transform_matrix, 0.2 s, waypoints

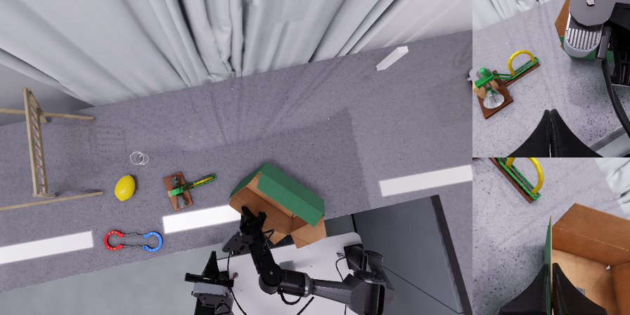R 305 127 120, 72 14 -68, 62 -58 53, 3. L 197 252 159, 80 -25 -55, -42 -88 -22, 0. Camera 430 129 867, 8 -1 -100, -20 -98 0
right matrix: 0.322 0.617 0.718 0.305 0.800 -0.583 0.143 0.127 0.507 0.528 -0.681 0.120; gripper: 0.003
left matrix: 0.425 -0.423 0.800 0.197 -0.410 -0.878 -0.246 0.252 0.807 -0.223 -0.547 0.159; gripper: 0.000

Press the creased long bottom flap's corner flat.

right matrix: 0.297 0.581 0.758 0.319 0.783 -0.602 0.155 0.125 0.546 0.547 -0.634 0.137; gripper: 0.000
left matrix: 0.425 -0.423 0.800 0.197 -0.410 -0.878 -0.246 0.252 0.807 -0.224 -0.547 0.159
